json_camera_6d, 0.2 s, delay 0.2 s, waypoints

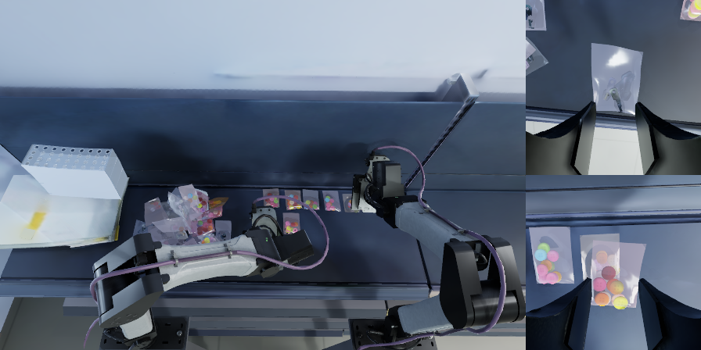R 299 77 953, 0 -14 99, 100 4 1, 48. L -3 222 844, -7 2 100, 100 -6 7, 41. Camera 898, 2 -53 -85
{"right": {"position": [0.299, 0.077, 0.953], "rotation": [0.043, -0.989, -0.140, 0.999, 0.043, 0.005], "gripper": 0.048}, "left": {"position": [-0.003, 0.222, 0.844], "rotation": [-0.064, -0.998, 0.020, 0.995, -0.063, 0.073], "gripper": 0.041}}

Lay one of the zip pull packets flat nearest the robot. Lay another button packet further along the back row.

{"right": {"position": [0.334, 0.069, 0.959], "rotation": [0.014, -0.969, -0.247, 1.000, 0.011, 0.017], "gripper": 0.045}, "left": {"position": [0.025, 0.236, 0.859], "rotation": [-0.016, -0.998, 0.057, 0.999, -0.013, 0.046], "gripper": 0.037}}
